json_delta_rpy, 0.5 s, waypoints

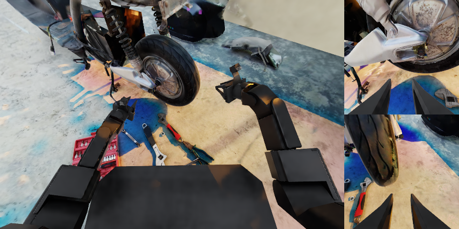R 619 -196 341, 73 43 -53, 53 -85 3, 27. L 614 217 256, 93 -32 -17, -36 -88 -32, 33. Base. Camera 221 24 785, 50 -1 -87, -2 -100 0

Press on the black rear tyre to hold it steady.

{"right": {"position": {"x": 25.2, "y": 50.4, "z": 26.5}, "rotation": {"roll": 2.0, "pitch": -0.4, "yaw": 16.3}}, "left": {"position": {"x": 14.6, "y": -31.3, "z": -10.4}, "rotation": {"roll": 4.5, "pitch": -10.3, "yaw": -14.7}}, "base": {"forward": -0.2, "left": -0.1, "turn_left": 0.0}}
